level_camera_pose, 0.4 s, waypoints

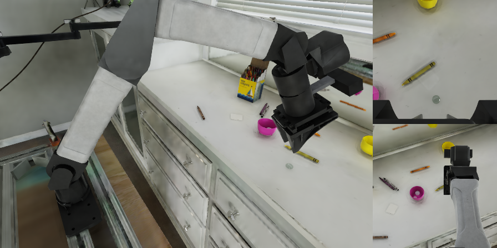R 246 322 391, 50 86 7, 15 0 -99, 37. Camera 400, 0 56 83, 100 0 0
R562580348550586507515500401037

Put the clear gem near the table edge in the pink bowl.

R560587347545589506514500401038
